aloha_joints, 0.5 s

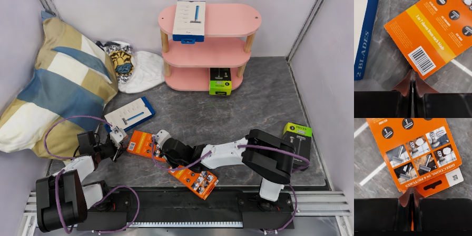R joints 68 101 48 7 14 11, 181 63 27, 46 55 -70, 78 -63 2, 0. L joints 14 65 11 1 49 49, 227 246 23, 57 -64 -52, -77 -64 -5, 0. Camera -175 -3 944, 51 3 -86, 0 -100 -3
[0.248, 1.136, 0.194, 0.011, 0.853, 0.855, 0.00, 1.188, 1.770, 0.843, 0.123, 0.237, 0.186, 0.00]

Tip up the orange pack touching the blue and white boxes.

[0.086, 1.188, 0.494, -0.447, 0.728, 0.478, 0.00, 1.002, 1.718, 1.006, -0.170, -0.211, 0.290, 0.00]
